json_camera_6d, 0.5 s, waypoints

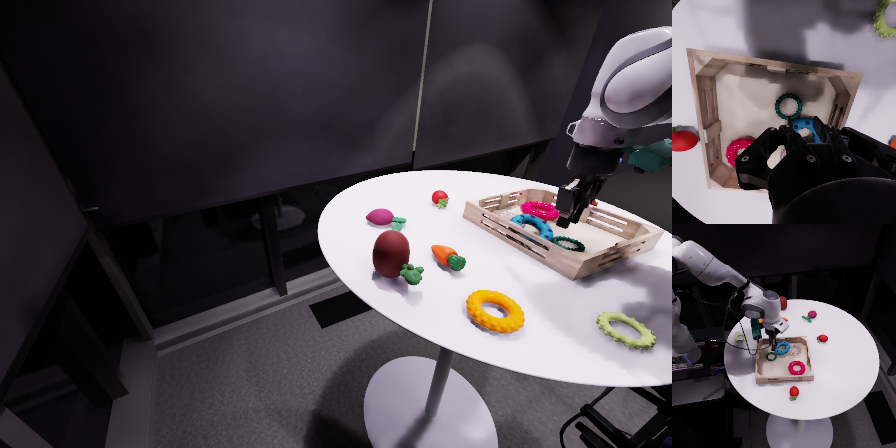R 517 -8 601, 3 88 47, -88 24 -41, 41. Camera 378, -3 -87 -49
{"arm": {"position": [0.517, -0.008, 0.601], "rotation": [0.474, 0.398, -0.785, -0.880, 0.244, -0.407], "gripper": 0.041}}

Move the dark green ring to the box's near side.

{"arm": {"position": [0.520, 0.046, 0.617], "rotation": [0.474, 0.421, -0.773, -0.880, 0.256, -0.400], "gripper": 0.041}}
